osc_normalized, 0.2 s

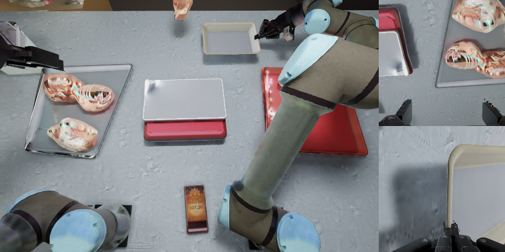R 835 -328 107, 22 61 -76, -4 79 61, 3. L 373 340 430, 49 -1 -87, 3 100 1, 87. Camera 80 -11 767, 39 1 -92, 1 -100 -1

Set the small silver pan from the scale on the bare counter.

[0.055, 0.006, -0.221, 0.000, 0.000, 0.000, 1.00, 0.000, 0.000, 0.000, 0.000, 0.000, 0.000, -1.00]
